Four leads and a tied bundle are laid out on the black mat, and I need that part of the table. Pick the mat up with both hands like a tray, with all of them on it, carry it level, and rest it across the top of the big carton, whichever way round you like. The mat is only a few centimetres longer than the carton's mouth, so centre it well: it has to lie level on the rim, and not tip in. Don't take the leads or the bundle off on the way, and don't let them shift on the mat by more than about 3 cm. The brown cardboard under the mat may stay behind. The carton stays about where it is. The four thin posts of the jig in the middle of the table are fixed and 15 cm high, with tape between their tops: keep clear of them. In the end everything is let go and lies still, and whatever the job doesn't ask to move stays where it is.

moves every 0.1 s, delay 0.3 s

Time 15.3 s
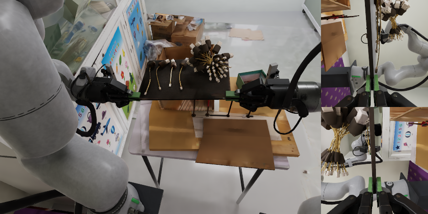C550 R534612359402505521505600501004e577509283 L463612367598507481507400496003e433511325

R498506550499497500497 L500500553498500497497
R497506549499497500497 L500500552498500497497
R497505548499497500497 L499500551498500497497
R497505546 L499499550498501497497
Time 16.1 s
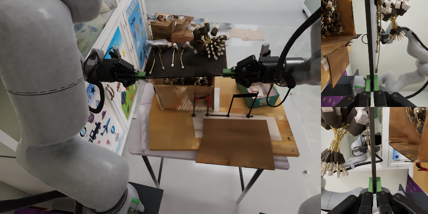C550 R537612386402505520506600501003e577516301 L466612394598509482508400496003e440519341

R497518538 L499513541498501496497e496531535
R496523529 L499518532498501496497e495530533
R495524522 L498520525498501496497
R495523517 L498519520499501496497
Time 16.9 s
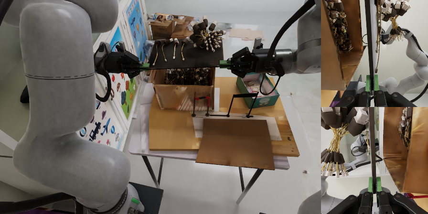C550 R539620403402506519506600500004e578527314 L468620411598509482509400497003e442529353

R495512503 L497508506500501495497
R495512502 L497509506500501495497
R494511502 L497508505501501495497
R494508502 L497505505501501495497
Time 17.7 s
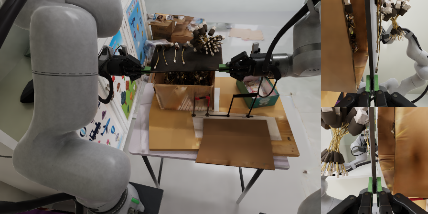C550 R539625405402506518505600498005e579531318 L468625413598510482510400499003e442533356

R495502500503498500496 L497499503502500494497
R495502500 L498499503502500495497
R496503499 L499499502501501496497
R497502499 L500499502
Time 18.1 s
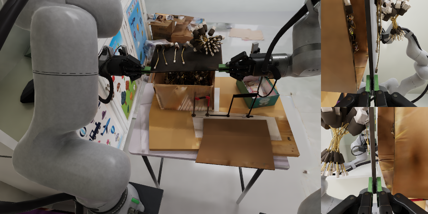C550 R538625405402505518505600499005e579531319 L468625413598508482508400498003e442534357

R499502498 L501498501
L502498500
L502498500
L502498499
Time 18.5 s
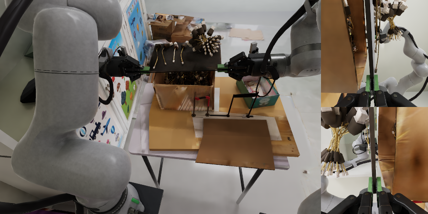C550 R538626406402505517505600501004e579532320 L467625414598505481505400498003e441536359

L501498499
L501498499
L501499499
L501499499
L501499499
L501499499
L501499499
L501499499
L501499499
L501499499
L501499499
L501499499
R499507498 L501505498
R499512498 L501511496
R499516498 L501515496500499501497
R499518499 L501518496
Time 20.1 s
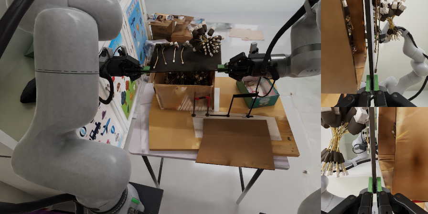C550 R538626405401505517505600501004e579532320 L467625414598505481504400497003e441536359

R499517499 L501519496
R500513501 L501517498
R500512502 L502517499
R500511503503501500497 L502517500
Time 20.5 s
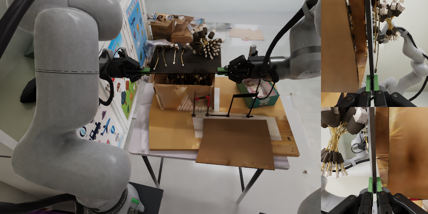C550 R537629404401505516505600499004e579533321 L467627413598505482505400499003e441537359

R500512504 L502518500503500500497
R500511505 L501518501
R500508505 L501516501
R499506506 L501514502
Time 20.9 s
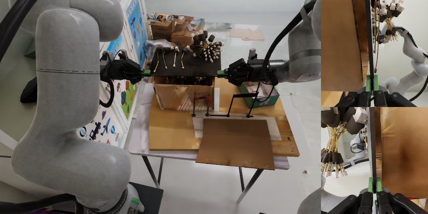C550 R538632403401505516506600500004e579535322 L467629412598505482505400498003e441538360

R499504507 L501512503
R499503507 L501511503
R499503507 L501510503
R499503507 L501510503
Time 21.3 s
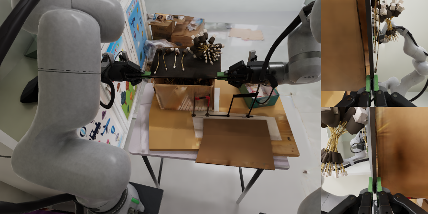C550 R538633403401506516506600501004e579536322 L467631412598505482505400498003e441539361

R499503507 L501510502
R499502506 L501509502
R499501505 L500507502
R499500505 L500507502
R499500505 L500506502
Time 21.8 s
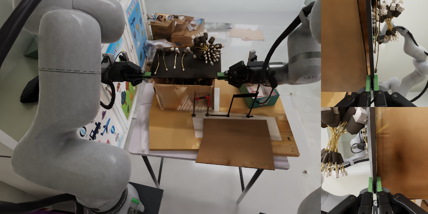C550 R538634403401505516506600502004e579536323 L467631412598505482504400496003e441539361

R499500505 L500506501
R498500505 L500506501
R498500504 L500506501
R499500504 L500506501
R499500504500501500524 L500506501500501501524
R499500504500501500524 L500506501500501501524
R499500504500501500523 L500506501500501501523
R502499503499501501513 L497506501500500501514
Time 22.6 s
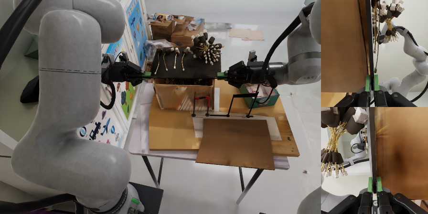C550 R538634403401505516506600502006e579536323 L467632412598505482504400496005e441539361

R505499503 L495505501500499501506
R506499502 L494504501
R505499502 L494503501
R504498502 L496502501
